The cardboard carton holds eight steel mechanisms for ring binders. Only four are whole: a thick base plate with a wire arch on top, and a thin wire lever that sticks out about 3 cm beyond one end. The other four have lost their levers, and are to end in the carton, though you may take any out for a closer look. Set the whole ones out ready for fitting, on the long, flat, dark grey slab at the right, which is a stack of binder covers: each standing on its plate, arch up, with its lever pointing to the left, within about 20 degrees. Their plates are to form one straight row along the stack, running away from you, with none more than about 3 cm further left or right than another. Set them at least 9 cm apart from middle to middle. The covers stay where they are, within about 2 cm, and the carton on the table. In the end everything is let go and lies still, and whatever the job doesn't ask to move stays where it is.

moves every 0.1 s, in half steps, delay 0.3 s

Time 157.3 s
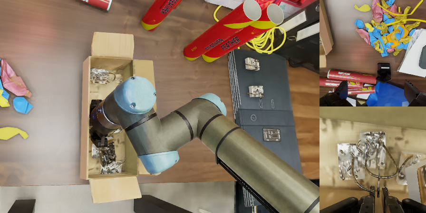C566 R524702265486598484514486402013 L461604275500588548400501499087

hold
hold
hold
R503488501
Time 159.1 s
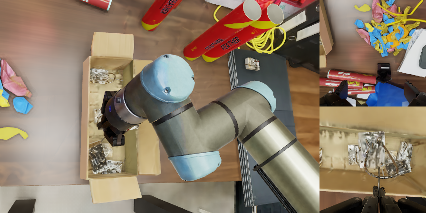C566 R526667264486598484514486402003 L461604275500588548400501499087

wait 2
R525496504
R551494505
R594490508500502500497
R618488508500504500497
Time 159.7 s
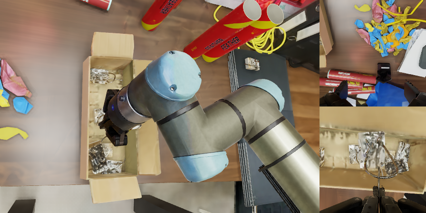C566 R527664264486598484514486402003 L461604275500588548400501499087

R641488513
R647492513500504500497
R649498512
R651504511499504498497
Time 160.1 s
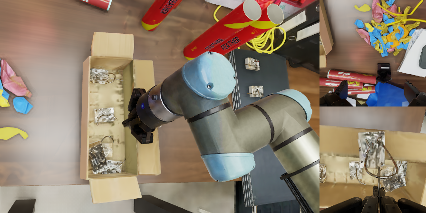C566 R544662266486598485513486402003 L461604275500588548400501499087

R649512512499504498497
R649516512
R649520512498504501497
R649522512
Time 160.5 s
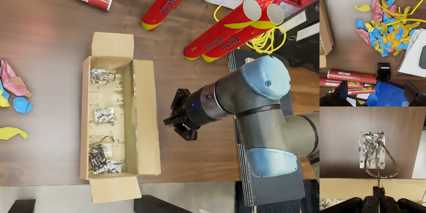C566 R568662268486598485511486402003 L461604275500588548400501499087

R649524512497504499497
R646524511
R647524513499504498497
R647526513500504500497
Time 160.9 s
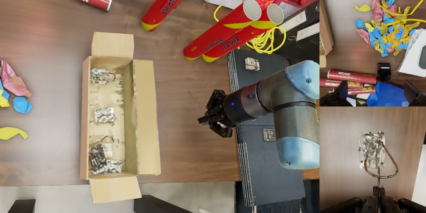C566 R595665271485598484508485401003 L461604275500588548400501499087

R647530513
R646534511498504501497
R645538511
R645538513
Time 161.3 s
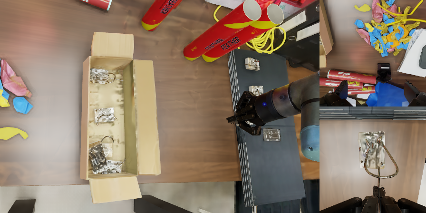C566 R626670273486598485506485401003 L461604275500588548400501499087

R633550514499502498497
R621562511
R577582508
R542594504
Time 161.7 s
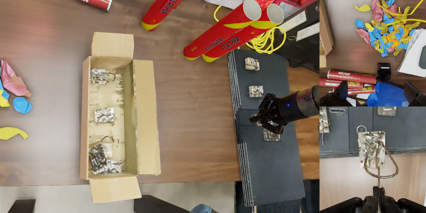C566 R649676275485598484504484401003 L461604275500588548400501499087

R506582500
R502560499
R500538500
R500532500
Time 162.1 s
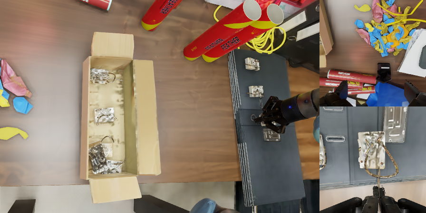C566 R665689277486598484503484401003 L461604275500588548400501499087

R499520498
R499510498
R499502498498500501514
R500502500498500501510
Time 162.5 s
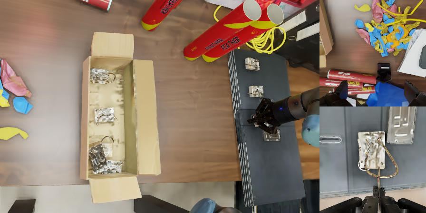C566 R665698277486598484503484401003 L461604275500588548400501499087

R500502500500500500510
hold
hold
hold
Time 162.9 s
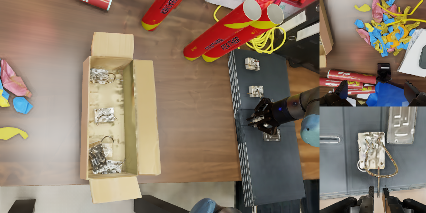C566 R666699277486598483503484401014 L461604275500588548400501499087

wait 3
R503480503
R506460506
R508424510
R509404512
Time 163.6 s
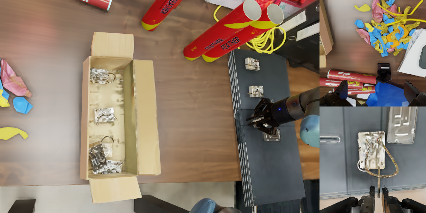C566 R665699277486598484503484401013 L461604275500588548400501499087

R465396515506504498500
R422404513511504494500
R376424511516506492500
R365442509518504491500
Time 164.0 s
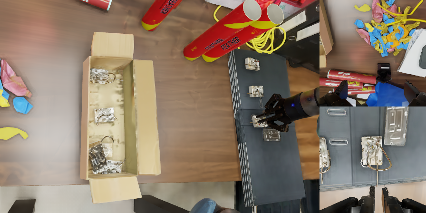C566 R666685279486598484503484401013 L461604275500588548400501499087

R355460510518506491500
R355466512517506489500
R352474513517506489500
R352480513517504489500
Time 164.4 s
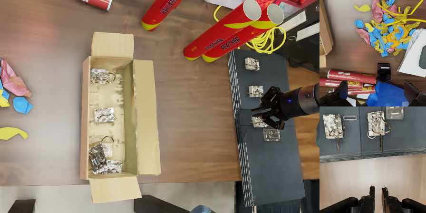C566 R649673281490599493500493400013 L461604275500588548400501499087

R350486516517504489500
R351492518517504489500
R352494520517504489500
R351496518517502489500
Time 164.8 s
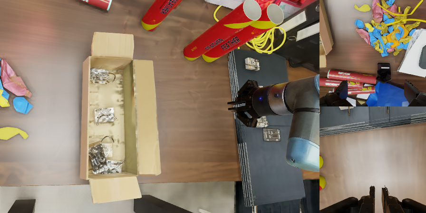C566 R622667283497600505496505400013 L461604275500588548400501499087

R352494520517502489500
R350496520517502489500
R353496521517504488500
R352496520517504488500
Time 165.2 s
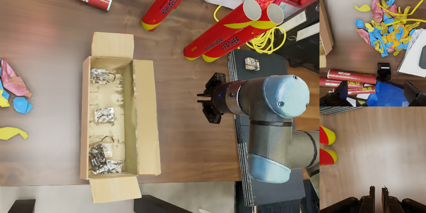C566 R595665287504599516495516401013 L461604275500588548400501499087

R353506521517502488500
R354520521516500490500
R381552518512500491500
R407578514509502495500
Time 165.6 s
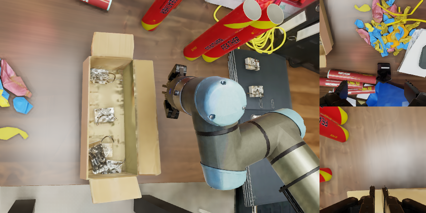C566 R564664291512595528495529404013 L461604275500588548400501499087

R450578509
R470562506
R492532503
R497518499
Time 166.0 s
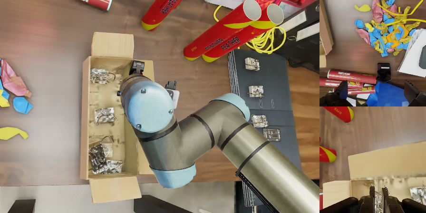C566 R544673294517592535496536407013 L461604275500588548400501499087

R502504499
R501504497
R501504497
R502504499
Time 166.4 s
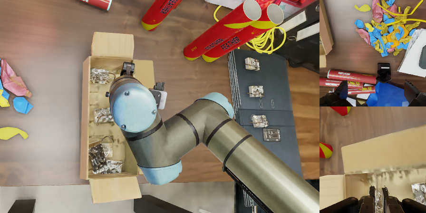C566 R541678295517592536495537407013 L461604275500588548400501499087

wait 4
R505520507
R508540516
R513560523
R512566528
R514568527
R512568528
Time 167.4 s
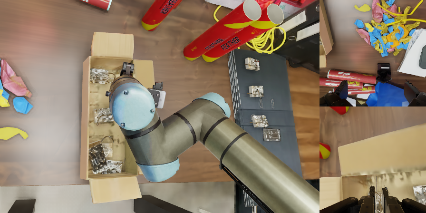C566 R542683297517592536495537407013 L461604275500588548400501499087

R511560524
R510556522
R508542516
R507534512
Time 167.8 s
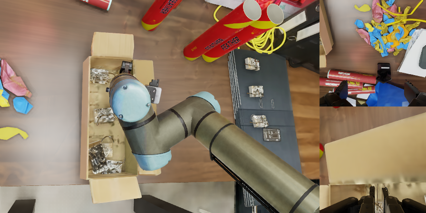C566 R544694301517592536495537407013 L461604275500588548400501499087

R503524509
R505524509
R502514506
R501508504
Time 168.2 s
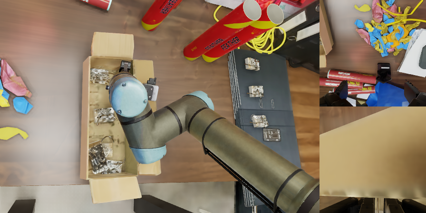C566 R546703305517592535495537407013 L461604275500588548400501499087

R501500502500498500487
R501500502500498500487
R500500500500500500488
hold
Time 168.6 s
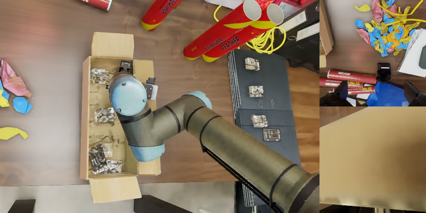C566 R546705306517592535496537407013 L461604275500588548400501499087

hold
hold
hold
R497486497
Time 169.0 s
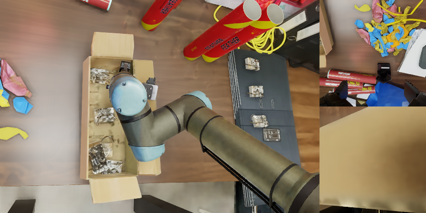C566 R547705306517592535495537407003 L461604275500588548400501499087

R495472493
R494454489
R495446487
R498432484
R500422481
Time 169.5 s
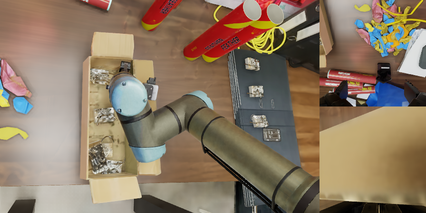C566 R546703305517592535496536407003 L461604275500588548400501499087

R501410478
R499404475
R500394470
R500390466
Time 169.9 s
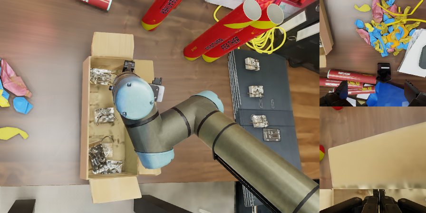C566 R546691301517592535496536407003 L461604275500588548400501499087

R500406470
R500428477
R500464489
R501482497
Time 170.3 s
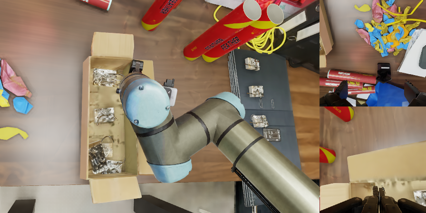C566 R546673296517592535496536407003 L461604275500588548400501499087

hold
hold
R516496496502512499497
R533494490502524499497
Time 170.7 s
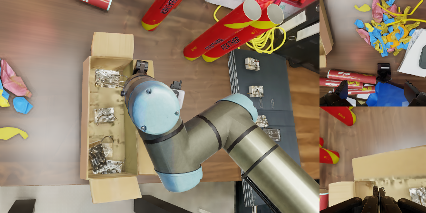C566 R546666293517592535496536407003 L461604275500588548400501499087

R559494481502544499497
R576496475500556500497
R591496469500568500497
R595496468500572500497
R597500467500574500497
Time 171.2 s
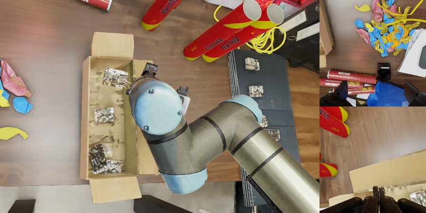C566 R551665292522592533484537408003 L461604275500588548400501499087

R597502467502572499497
R597504467502572499497
R597506467502572499497
R595508468500574500497
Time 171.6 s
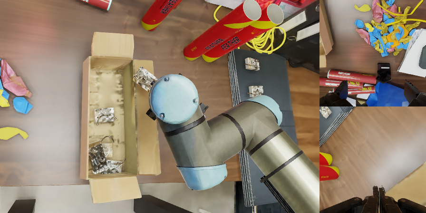C566 R569665286535592519442537427003 L461604275500588548400501499087

R594510466500574500497
R594508466500574500497
R594508466500572500497
R594508466500572500497
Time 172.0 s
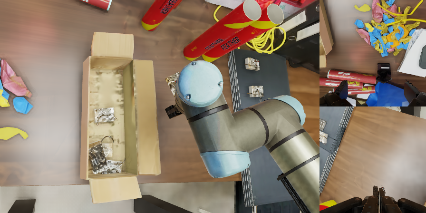C566 R587666280540592501416538461003 L461604275500588548400501499087

R594510466502572499497
R594510466502574499497
R592510467500572500497
R594512466500572500497
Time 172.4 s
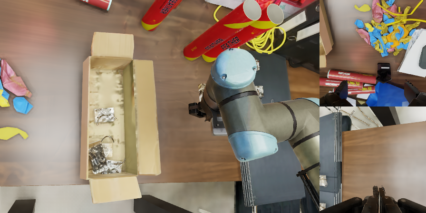C566 R602667275538591485407538497003 L461604275500588548400501499087

R596514465500572500497
R600516464500574500497
R602518463500574500497
R607526461500572500497
